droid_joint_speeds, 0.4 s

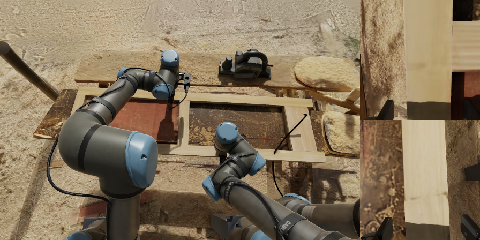R joints -51 -93 -140 -42 83 133, 362 -230 17, -1 -18 -98, -100 7 -1, 85. L joints -103 -132 -80 -57 90 81, 674 14 23, 0 -2 -100, -100 7 0, 85. Camera 154 -10 932, 38 -2 -92, -1 -100 1

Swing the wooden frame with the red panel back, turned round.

[0.00, 0.12, 0.05, -0.17, 0.00, 0.00, 0.00, 0.00, 0.05, 0.03, -0.08, 0.01, 0.00, 0.00]
